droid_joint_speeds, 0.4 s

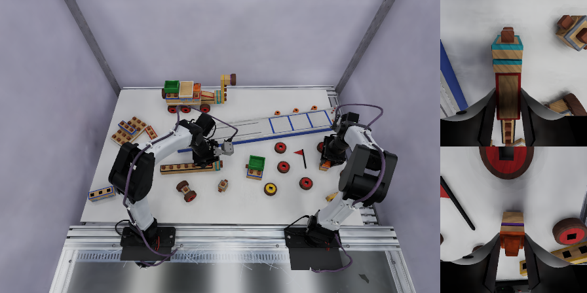R joints -20 99 65 -46 -2 -5, 292 -408 45, 18 -3 -98, -25 -97 -2, 31. L joints -33 104 74 -50 14 51, 287 103 62, 2 -31 -95, -100 -10 1, 31. Camera -173 15 960, 51 2 -86, 1 -100 -2

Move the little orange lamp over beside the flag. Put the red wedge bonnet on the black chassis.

[0.00, 0.00, 0.00, 0.00, 0.00, 0.00, 1.00, 0.00, 0.00, 0.00, 0.00, 0.00, 0.00, 1.00]
